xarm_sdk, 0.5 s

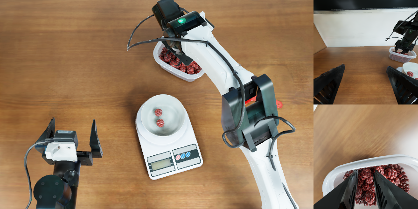R 509 -36 52, 35 -13 -93, -69 -71 -15, 29. L 244 240 171, 99 -1 -10, -2 -100 -2, 95. Camera 29 35 897, 34 1 -94, 0 -100 -1
right.set_servo_cartesian([509.1, -36.4, 52.0, -170.6, -19.7, -47.3])
right.set_gripper_position(258)
left.set_servo_cartesian([244.3, 240.5, 171.0, -170.9, -83.9, -10.0])
left.set_gripper_position(849)

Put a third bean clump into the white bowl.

right.set_servo_cartesian([508.2, -36.9, 52.1, -170.5, -19.7, -47.3])
right.set_gripper_position(177)
left.set_servo_cartesian([244.3, 240.5, 171.1, -170.9, -84.0, -10.0])
left.set_gripper_position(850)
